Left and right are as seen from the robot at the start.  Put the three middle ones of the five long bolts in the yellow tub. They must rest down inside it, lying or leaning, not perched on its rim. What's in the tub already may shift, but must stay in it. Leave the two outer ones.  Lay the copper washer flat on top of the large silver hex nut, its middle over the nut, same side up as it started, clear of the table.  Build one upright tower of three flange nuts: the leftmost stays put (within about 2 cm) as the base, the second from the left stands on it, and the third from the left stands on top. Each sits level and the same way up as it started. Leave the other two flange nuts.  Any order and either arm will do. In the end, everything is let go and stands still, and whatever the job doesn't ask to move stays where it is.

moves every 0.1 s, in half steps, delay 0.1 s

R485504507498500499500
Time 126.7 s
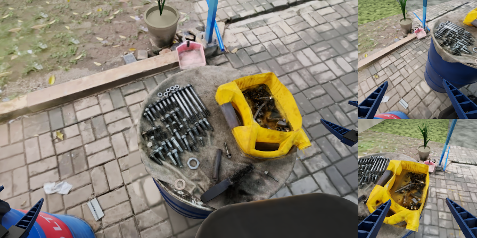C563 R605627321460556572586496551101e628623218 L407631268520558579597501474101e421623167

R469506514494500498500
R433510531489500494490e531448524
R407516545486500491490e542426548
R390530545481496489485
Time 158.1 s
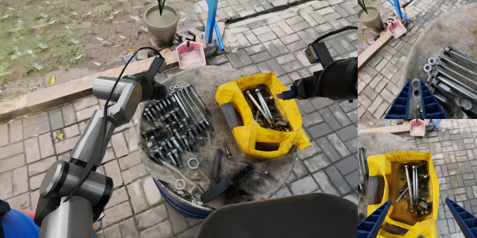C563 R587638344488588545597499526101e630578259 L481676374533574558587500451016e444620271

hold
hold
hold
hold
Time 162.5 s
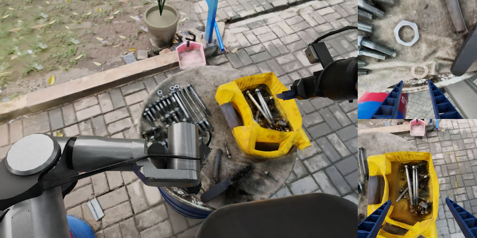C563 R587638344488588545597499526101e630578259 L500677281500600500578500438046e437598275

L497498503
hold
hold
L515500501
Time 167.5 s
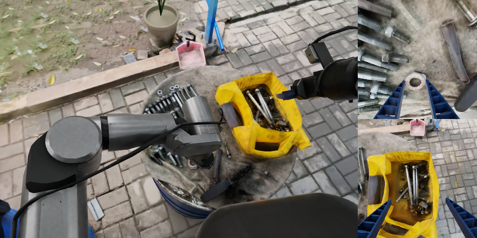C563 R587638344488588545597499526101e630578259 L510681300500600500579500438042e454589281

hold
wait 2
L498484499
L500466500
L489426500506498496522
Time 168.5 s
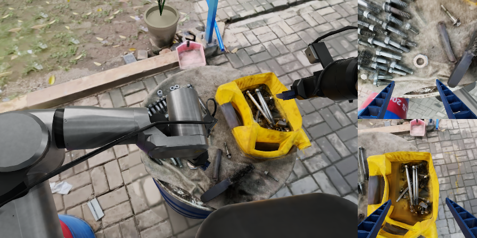C563 R587638344488588545597499526101e630578259 L503661298507599511582500442083e440574275

L456454492517494487512
L481478495508498495506
L494492498
hold
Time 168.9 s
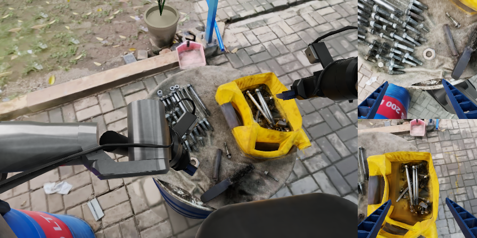C563 R587638344488588545597499526101e630578259 L495653297514597522584500445100e425568266

hold
hold
hold
hold
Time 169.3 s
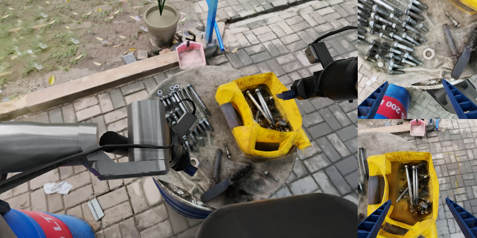C563 R587638344488588545597499526101e630578259 L495653296514597522584500445100e425568266

hold
hold
hold
hold
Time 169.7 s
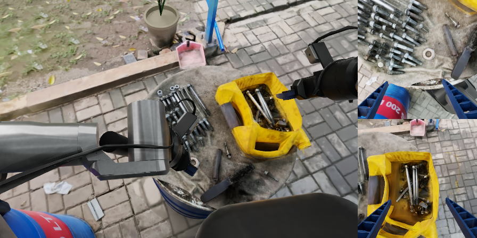C563 R587638344488588545597499526101e630578259 L495653296514597522584500445100e425568266

hold
hold
hold
hold
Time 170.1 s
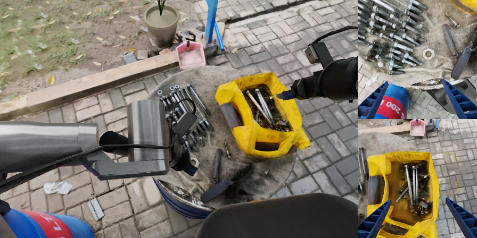C563 R587638344488588545597499526101e630578259 L495653296514597522584500445100e425568266

done
